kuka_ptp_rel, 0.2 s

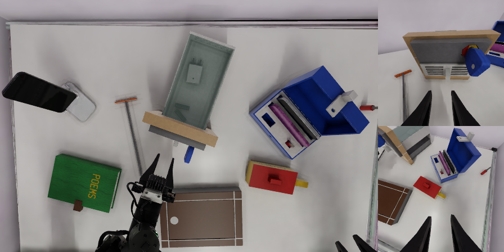R joints 14 50 45 -42 -4 -4, 253 -323 197, 63 23 -74, 34 -94 0, 36. L joints -46 114 55 34 -28 -10, 406 82 103, 89 -27 -37, -31 -95 -4, 35. Camera 537 8 599, -8 2 -100, 0 -100 -2

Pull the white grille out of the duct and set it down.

R: GRIP(36.3)
L: PTP_REL {A1 -0.02, A2 0.18, A3 0.15, A4 0.27, A5 -0.02, A6 0.28}
L: GRIP(34.0)
